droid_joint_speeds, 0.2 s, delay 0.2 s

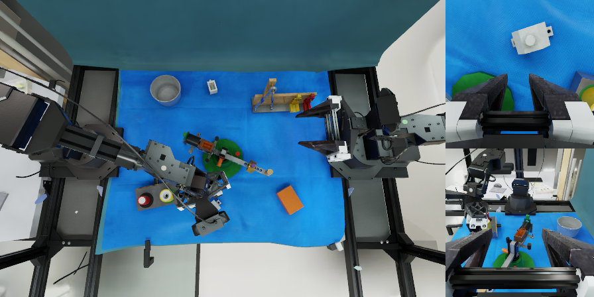R joints 1 -53 68 1 -15 -1, -5 -178 292, -1 100 -2, 100 1 0, 63. L joints -17 12 10 -10 54 54, -158 53 110, -20 -20 -96, -41 91 -10, 27. Camera -167 21 772, 23 -2 -97, 0 -100 2

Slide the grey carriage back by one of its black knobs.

[0.00, 0.00, 0.00, 0.00, 0.00, 0.00, 0.01, 0.01, 0.03, -0.05, 0.34, 0.22, 0.44, 0.55]
